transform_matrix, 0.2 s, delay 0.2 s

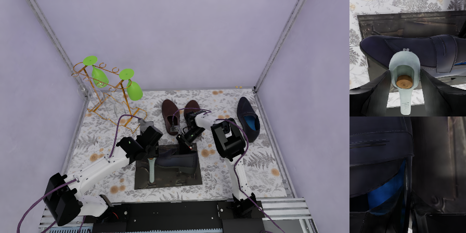R 264 -42 41, -48 71 -52, 61 -16 -78, 9. L 243 100 147, 55 -9 -83, -2 -100 9, 42. Camera -123 -7 973, 56 -1 -83, -2 -100 0
right matrix: 0.635 0.608 -0.477 0.264 0.687 -0.163 0.708 -0.042 0.353 -0.777 -0.521 0.041; gripper: 0.009
left matrix: 0.837 -0.017 0.547 0.243 0.038 -0.995 -0.088 0.100 0.546 0.094 -0.832 0.147; gripper: 0.042

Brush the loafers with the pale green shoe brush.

right matrix: 0.630 0.612 -0.479 0.263 0.703 -0.186 0.686 -0.047 0.330 -0.769 -0.547 0.038; gripper: 0.000
left matrix: 0.887 -0.157 0.434 0.254 -0.119 -0.986 -0.113 0.158 0.446 0.049 -0.894 0.144; gripper: 0.000
